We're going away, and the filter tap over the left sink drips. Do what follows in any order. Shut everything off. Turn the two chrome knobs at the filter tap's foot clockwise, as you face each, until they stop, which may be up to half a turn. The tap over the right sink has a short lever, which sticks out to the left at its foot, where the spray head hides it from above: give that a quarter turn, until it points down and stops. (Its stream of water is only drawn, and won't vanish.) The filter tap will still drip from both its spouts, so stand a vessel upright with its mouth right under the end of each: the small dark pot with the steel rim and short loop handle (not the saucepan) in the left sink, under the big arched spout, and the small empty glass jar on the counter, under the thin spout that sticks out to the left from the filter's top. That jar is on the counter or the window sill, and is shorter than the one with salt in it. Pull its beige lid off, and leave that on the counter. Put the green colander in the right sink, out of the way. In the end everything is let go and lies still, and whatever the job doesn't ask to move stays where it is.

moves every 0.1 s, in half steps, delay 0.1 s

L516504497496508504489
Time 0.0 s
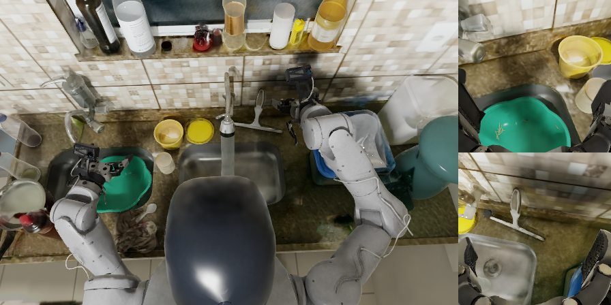C567 R547701383482558579598501521121e604712290 L404732353522528593597499478121e422758237

L533510492492514506490
L565520488479518509483
L591530485469518510489
L603532486461518516483
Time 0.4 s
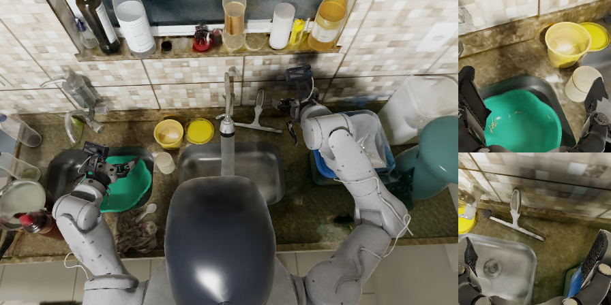C567 R547701383482558579598501521121e604712290 L413737351529540587595499469104e419757238

L601534486453516521489e421476548
L589542489457516522488e401464548
L575556488461516522494
L543556492477510513500
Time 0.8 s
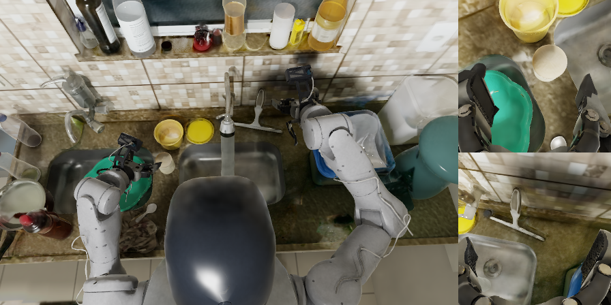C567 R547701383482558579598501521121e604712290 L432745348530568567592499461088e406753245

L514544497492506508500e446472491
L502526498e465482486
L498514496
hold
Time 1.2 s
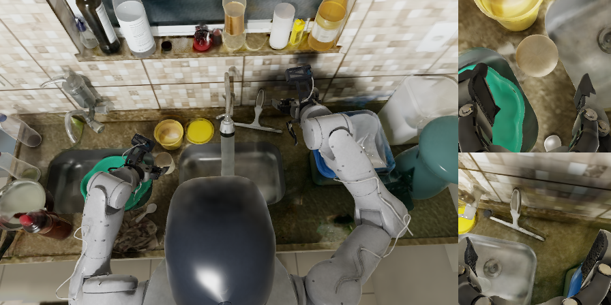C567 R547701383482558579598501521121e604712290 L435752348529574561591500458086e397748246

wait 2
L507518512
L513534525
L520546535500500500493e485488515
L522548541500500500493e483486521
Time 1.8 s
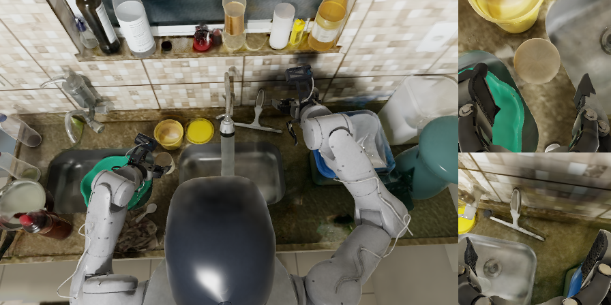C567 R547701383482558579598501521121e604712290 L438758352529573562591499458084e397747247

L512540531500502504488
L511526523500500502491
L507510512500500500471
L504502504500500498476e482488505
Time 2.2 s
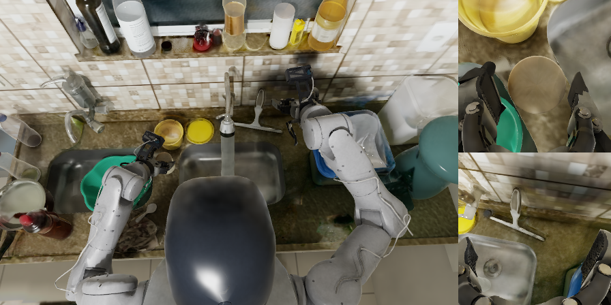C567 R547701383482558579598501521121e604712290 L440764357528574561591501458064e395746249

L502498502500500498485e476482503
L498500502500500502486
L500490502500500502486
L500482502
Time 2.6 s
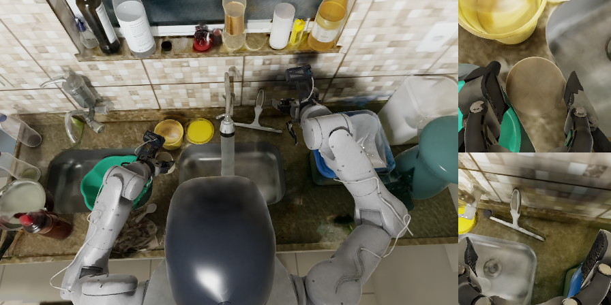C567 R547701383482558579598501521121e604712290 L440764357528574561591500458064e392744250

L502464502
L500456502e471474516
L500462504e465470514
L498474502
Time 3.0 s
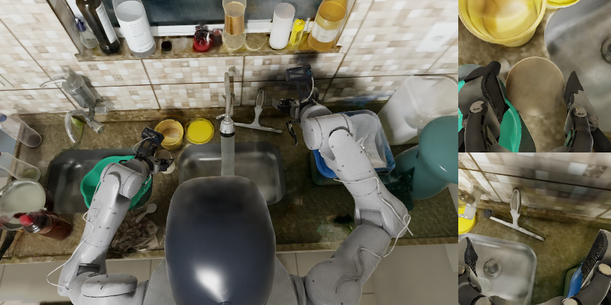C567 R547701383482558579598501521121e604712290 L440757357528574561591500458064e391742253

L502488500
L500494500
hold
hold
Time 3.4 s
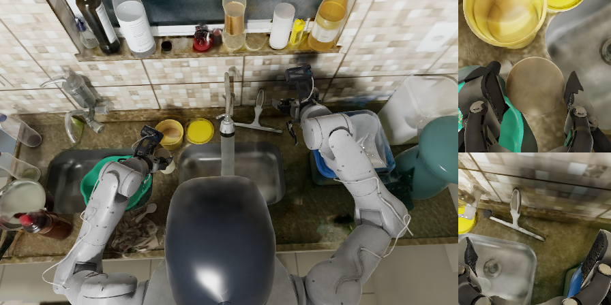C567 R547701383482558579598501521121e604712290 L440756357528574561591500458064e388740252

L501498482
L502498466
L502508430
L502514404e457474409
L504544402e462472396
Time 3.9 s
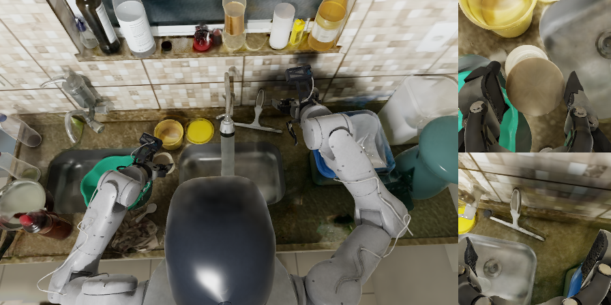C567 R547701383482558579598501521121e604712290 L440756348528573562591500458064e386740246

L503570414
L502586436
L501586456
L499572478
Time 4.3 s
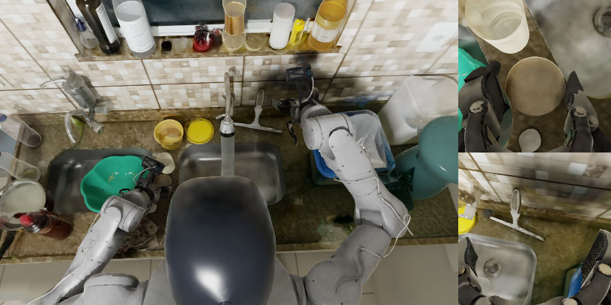C567 R547701383482558579598501521121e604712290 L441770333528573562591501458064e382736228

L503558486
L502536496
L502526496
L500512498
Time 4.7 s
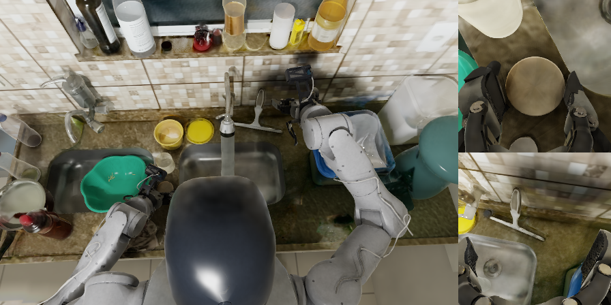C567 R547701383482558579598501521121e604712290 L441778332528574561591501458064e383736225

L502506498
hold
hold
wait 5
L500500500502500500514
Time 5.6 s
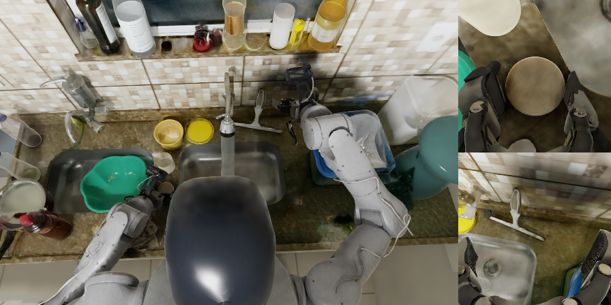C567 R547701383482558579598501521121e604712290 L441778332528574561591500458064e384737225

L500500498502500500513
L498502496500500500510
hold
L498484500500500500505
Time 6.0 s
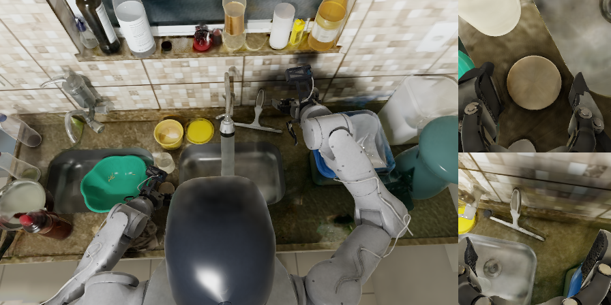C567 R547701383482558579598501521121e604712290 L441778332528574562591501458075e383736224

L500468498
L497434510508496498507
L493410520516492495505
L484416539531482490506
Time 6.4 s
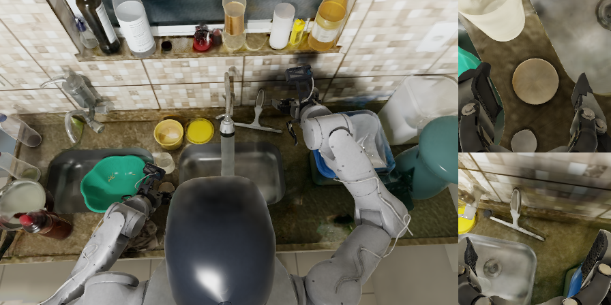C567 R547701383482558579598501521121e604712290 L441770333528572564592500460082e383736224

L475434555539472486500
L480462541531476488500
L486474527523482491500
L491490512510490495500
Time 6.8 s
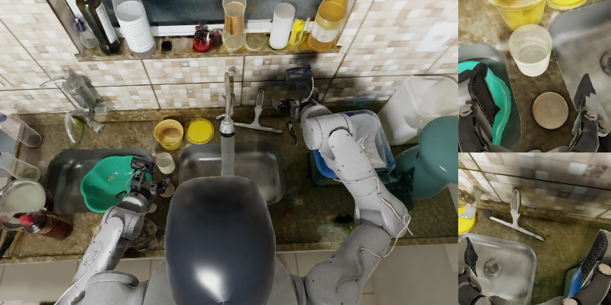C567 R547701383482558579598501521121e604712290 L436756343520551584597501477087e387739220

hold
hold
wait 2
L502510508
L503518514
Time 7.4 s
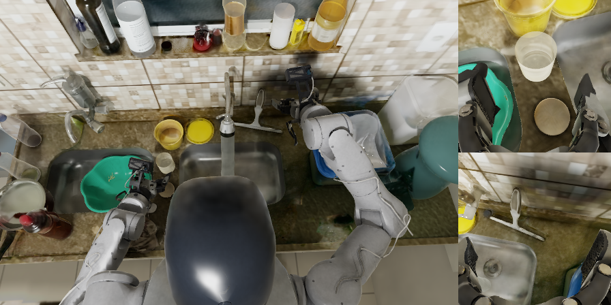C567 R547701383482558579598501521121e604712290 L436757343519550584597500478087e389740220

L506534526
L508546535
L510550543
L511546547
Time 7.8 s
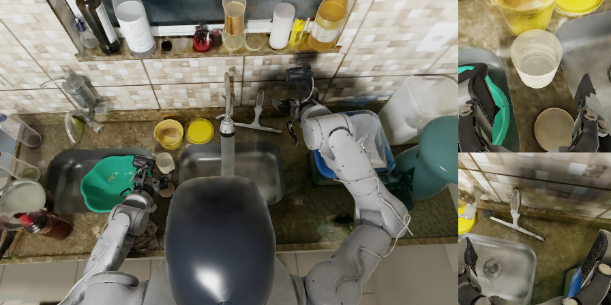C567 R547701383482558579598501521121e604712290 L437764348519550584597500478087e391742223

L511536545500500500491
L512530541500500500491
L508518531500500500490
L507510520500500500494
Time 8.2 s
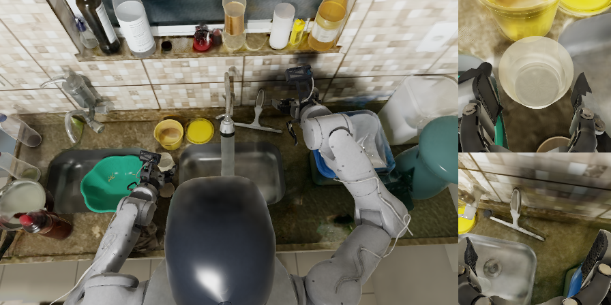C567 R547701383482558579598501521121e604712290 L439772357519551584598500478077e394746230

L503502512502500500472
L502498506502500500474
L500498502500500500484
L502498502500500500484
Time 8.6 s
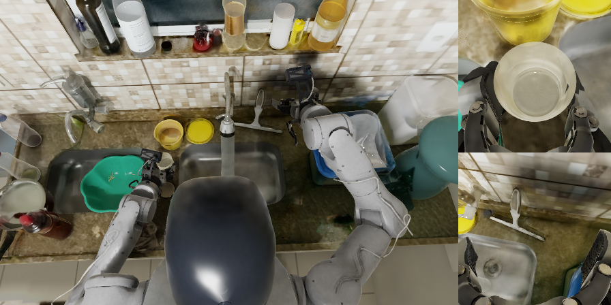C567 R547701383482558579598501521121e604712290 L439773358519550584598500478065e395747232

L502486502500500500484
L500476502
L500454502
L498442502
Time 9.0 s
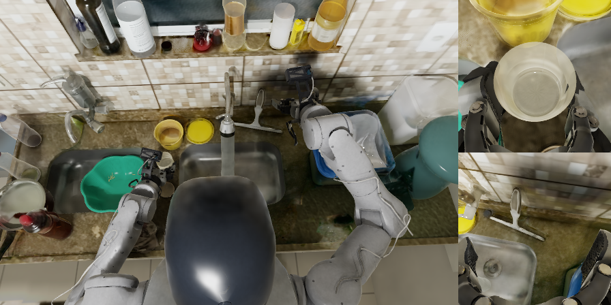C567 R547701383482558579598501521121e604712290 L439770358519551584598499478065e395747233

L500448504
L500464504
L498482502
L498490502
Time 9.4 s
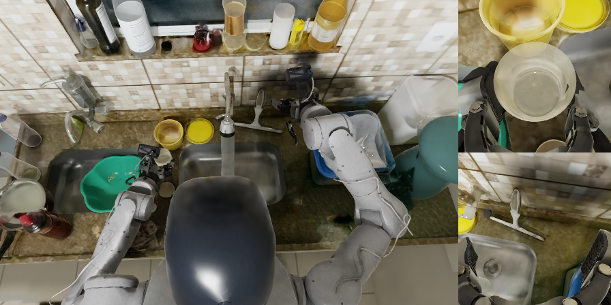C567 R547701383482558579598501521121e604712290 L440763358519550584598499478065e394746234

L498494502e506504498
L500496502e506504498
L500496500
hold
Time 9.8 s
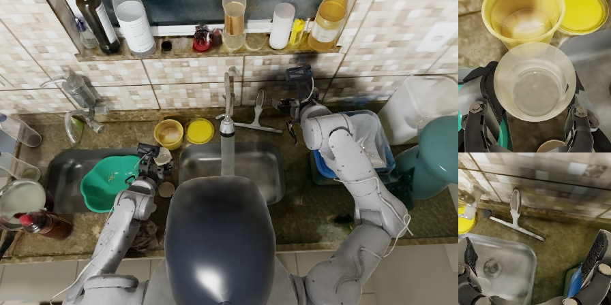C567 R547701383482558579598501521121e604712290 L439762358519550584598500478065e394747234

hold
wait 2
L480502507
L459504516502498500490
L416508529502490500490
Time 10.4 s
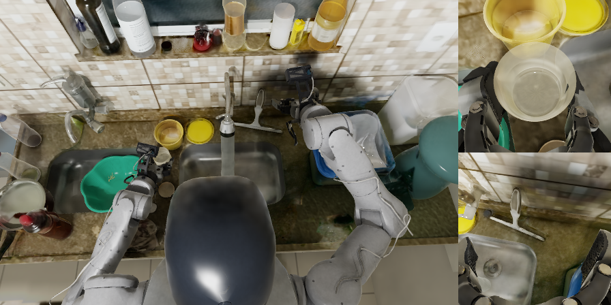C567 R547701383482558579598501521121e604712290 L436762360519549585598500478065e393746234

L390510538502486500490
L373510543504482500490
L373508543504482498490
L374506539504480498490
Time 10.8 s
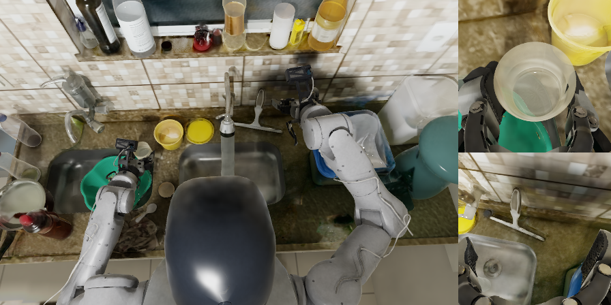C567 R547701383482558579598501521121e604712290 L414765367511548587599499488065e391745235

L370502539504478498490e505504516
L374500539506480498490e505504524
L373494541506482496490
L375492543504486496490
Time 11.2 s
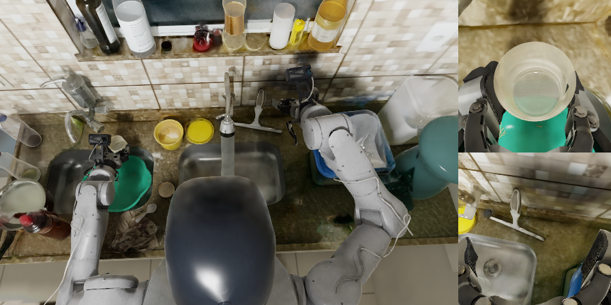C567 R547701383482558579598501521121e604712290 L389766374500545589600497501065e390744239

L373486547504488498490
L377482553502486500490
L379480557498482502490
L384484563494474502490
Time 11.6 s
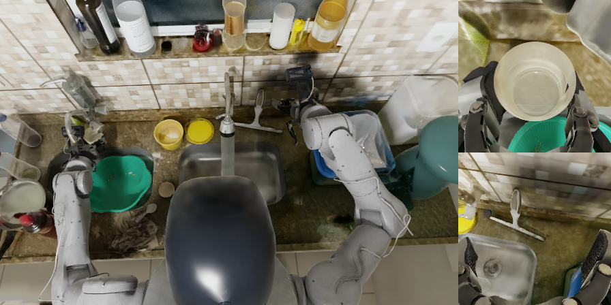C567 R547701383482558579598501521121e604712290 L367764383493544589600497509065e388740248

L388490566490466501490
L425512558492474502490
L457532550494484500490
L482544529496492498490
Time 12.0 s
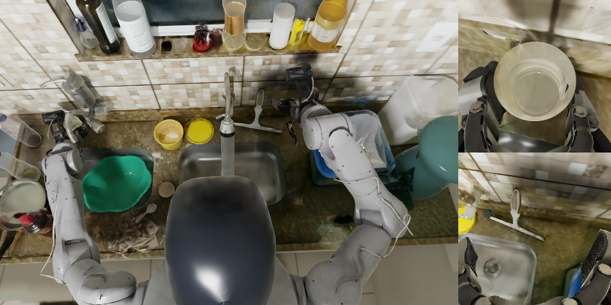C567 R547701383482558579598501521121e604712290 L347767395475550583596500529065e389735265

L497534518
L501524510
L504516508
L502504506
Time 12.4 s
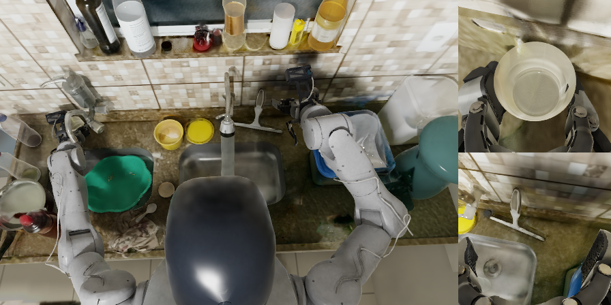C567 R547701383482558579598501521121e604712290 L346772397474550583595499530065e391734270

L504500504
hold
hold
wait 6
L500500500500500500515
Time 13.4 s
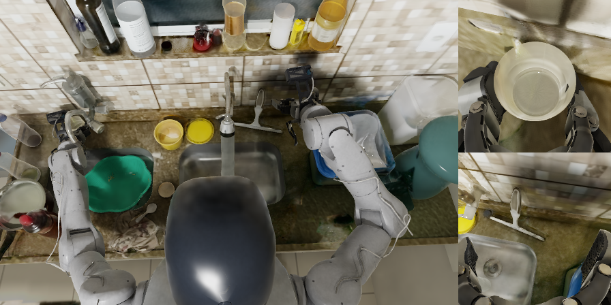C567 R547701383482558579598501521121e604712290 L347772397474550583595499530065e391734271

L500500500500500500515
L500500500500500500512
hold
L505490480
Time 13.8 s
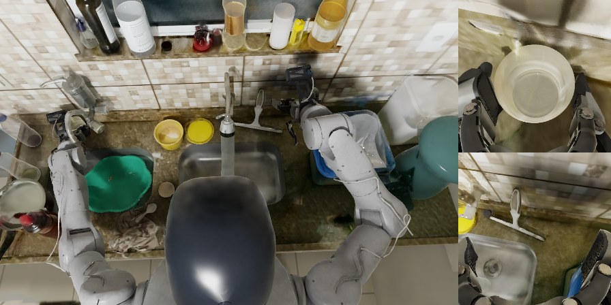C567 R547701383482558579598501521121e604712290 L347772397474550583595499530079e390735269

L510480463
L520462429504496504496
L531452406506494506500
L571458414532500504494
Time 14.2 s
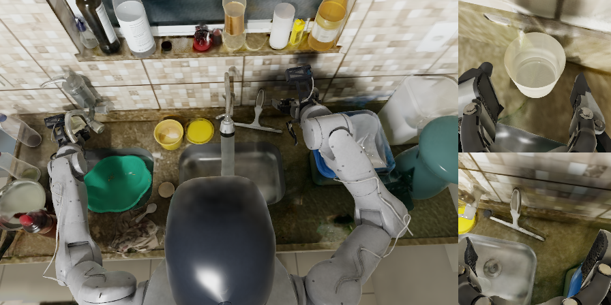C567 R547701383482558579598501521121e604712290 L350766388472548583595499532077e390739259

L594468431558502499500
L608490432559518481495
L600486434552536469500
L582474439539540456500
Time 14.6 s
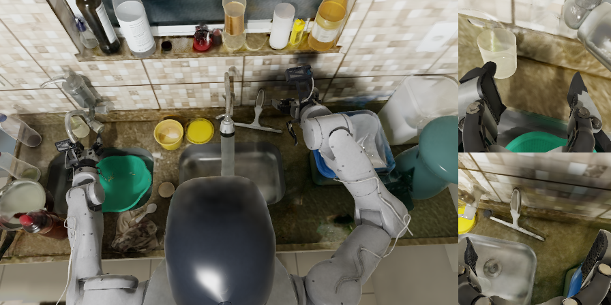C567 R547701383482558579598501521121e604712290 L372755374488509599597478514070e397748236

L579474444525540447500e529512452
L566472460503530440495e522508471
L554478473482522437495
L545474489467510440494
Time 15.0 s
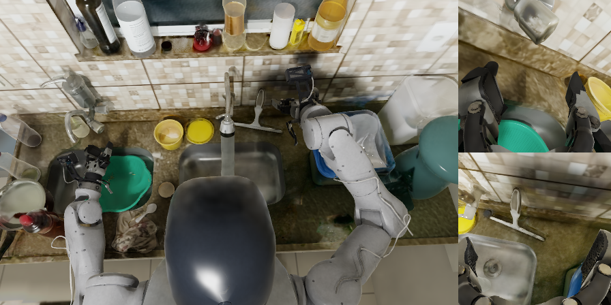C567 R547701383482558579598501521121e604712290 L386751367511504599582444493067e401750228

L536480496459500444500
L530476506470476462495
L521476513481454479500
L527482512500442500495
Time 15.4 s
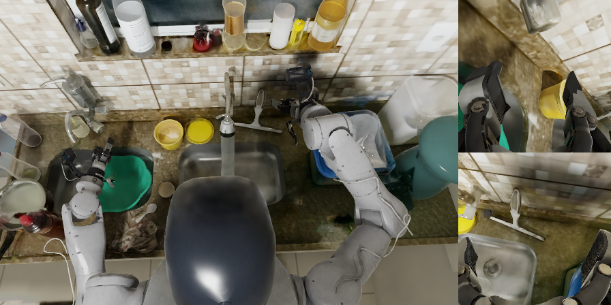C567 R547701383482558579598501521121e604712290 L391749367499527596555420523060e407752230

L523482511513438519500
L524492509521438525500
L519494511524440529500e626520541
L513504513522440529500e623508561
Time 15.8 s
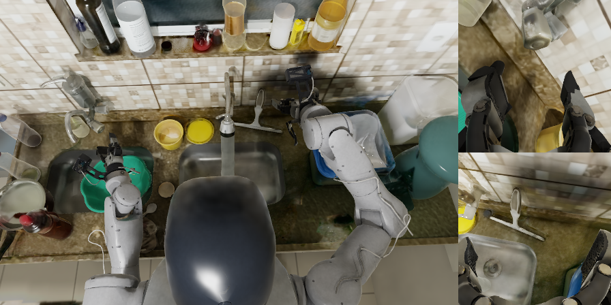C567 R547701383482558579598501521121e604712290 L391745368450508586556426538057e426757237

L507504516524440527500
L478498541521458521500
L452496561513474513500
L437486550506484506500
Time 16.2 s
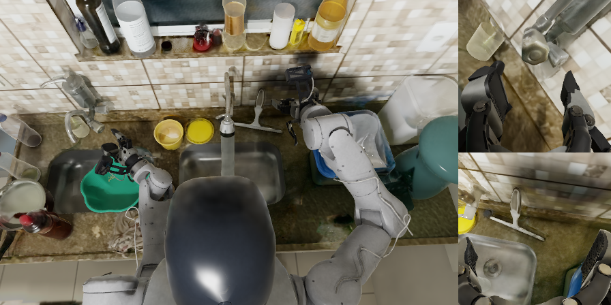C567 R547701383482558579598501521121e604712290 L387745374426486566554429546057e440757251

L454490541
L473494520500500500470
L488498505500500500470
L496502500500500500481
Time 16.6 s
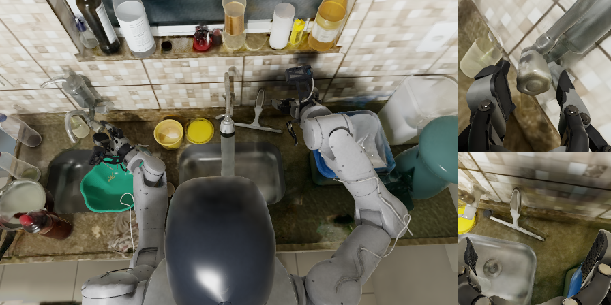C567 R547701383482558579598501521121e604712290 L381743379425485564553429546042e438755259

L498500500500500500490
L498500500500500500489
L498500500500500500489
L498500500494500506490
L500498500487498511490
L500498500471498522490
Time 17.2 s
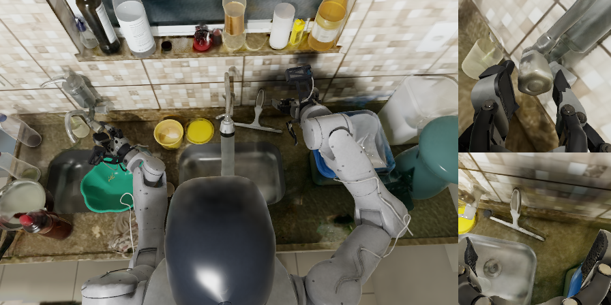C567 R547701383482558579598501521121e604712290 L381743379425485564555433550038e436755259

L500498500458496530490
L500498500452496535490
L500498500450496537490
L500498502456498536490e458498496
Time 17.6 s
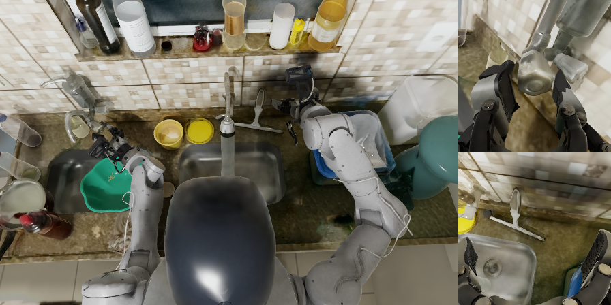C567 R547701383482558579598501521121e604712290 L381744379425490566565468569038e428755258

L500496502460498532490e472496498
L500498502464498526490
L502496502467498524490
L502496502464498528490
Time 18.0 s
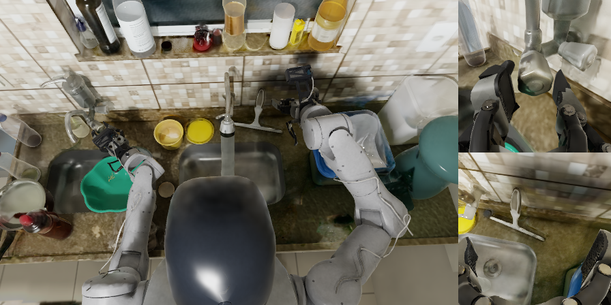C567 R547701383482558579598501521121e604712290 L381744379426493566566502575038e420754258

L502496502462498528490e492496504
L502496502462498530490e516504503
L500498502460496528490
L502498502456496532490
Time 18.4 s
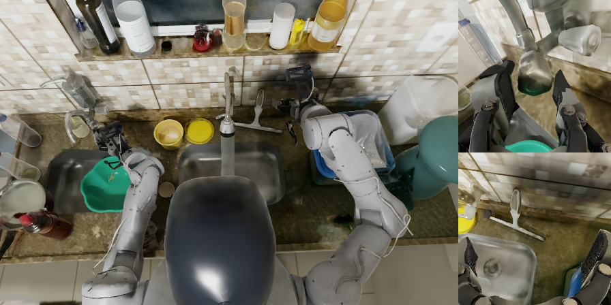C567 R547701383482558579598501521121e604712290 L381744379425497566560537571038e416753259

L502496504452496535490e495494512
L502496504448496539490e495494514
L502498504446496541490
L504496504448496539490
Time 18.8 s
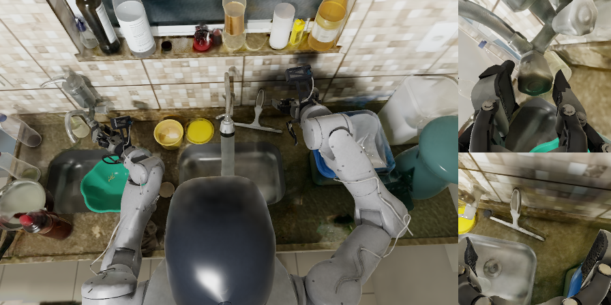C567 R547701383482558579598501521121e604712290 L380744379423501563542575551038e414752261

L504498506452496535490
L504498506469498524490
L504498506481502515490
L504498506492502508490
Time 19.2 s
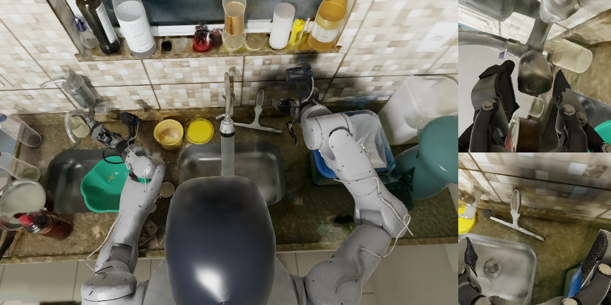C567 R547701383482558579598501521121e604712290 L380744378421502561526591531038e412750263

L504498506
L504498506
L504498506
L504498506
L504498506
L504498506
L504498506
L504498506
L504498506
L504498506
L504498506
L504498506
L506498506500502500520
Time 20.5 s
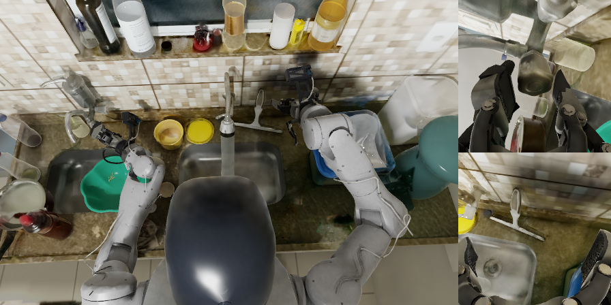C567 R547701383482558579598501521121e604712290 L380744378420502561524593529038e411750263

L506498504500502500520
L516500493500502500515
L527502482
L531504478515502489500
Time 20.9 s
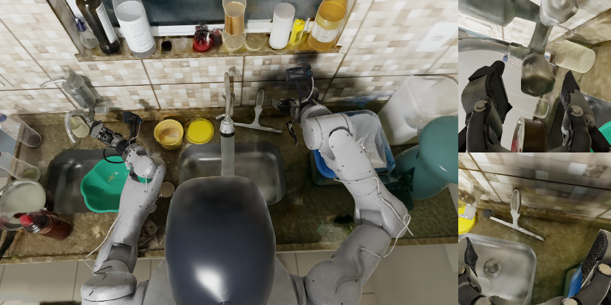C567 R547701383482558579598501521121e604712290 L383743377421501561524593529057e413751262

L527506480529504476500e534522470
L515508487546506465500e538522468
L503510490557504455500
L498510494559504453500
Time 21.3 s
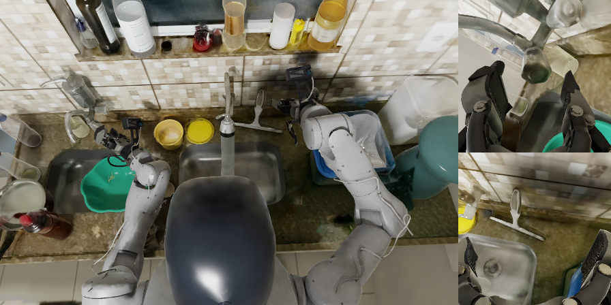C567 R547701383482558579598501521121e604712290 L386743375424499565545570555057e417754258

L498506496559506455500
L498508496559506455500
L498508494559504455500e549512483
L498510496559504455500e569514484
